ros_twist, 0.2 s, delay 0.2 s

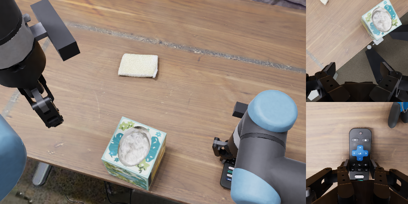R 421 -138 27, 0 0 -100, -6 -100 0, 38. L 338 244 311, 2 0 -100, -66 -75 -2, 85. Camera 150 -2 759, 46 13 -88, 26 -97 0

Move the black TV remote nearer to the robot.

right_twist: {linear: {x: 0.003, y: 0.003, z: -0.003}, angular: {x: 0.00, y: 0.00, z: 0.00}}
right_gripper: {position: 0.007}
left_twist: {linear: {x: 0.000, y: 0.000, z: 0.000}, angular: {x: 0.00, y: 0.00, z: 0.00}}
left_gripper: {position: 0.083}
